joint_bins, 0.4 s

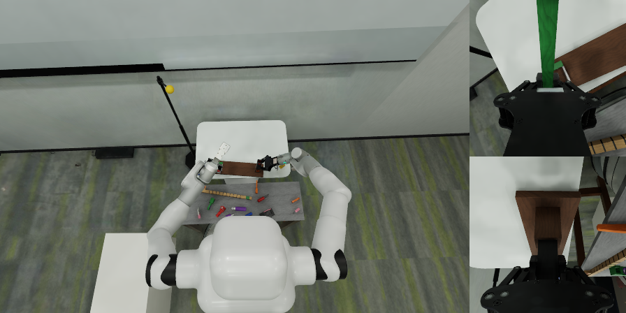R joints 62 25 -108 -36 -125 18 -49, 496 -130 98, 8 70 -71, -99 11 0, 24. L joints -25 21 43 -83 -22 60 6, 509 124 137, 51 -6 -86, -51 -83 -24, 14. Camera 37 14 1368, 38 0 -93, -4 -100 -2

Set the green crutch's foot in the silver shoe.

128 128 128 128 128 128 128 0 142 96 93 154 112 109 161 0
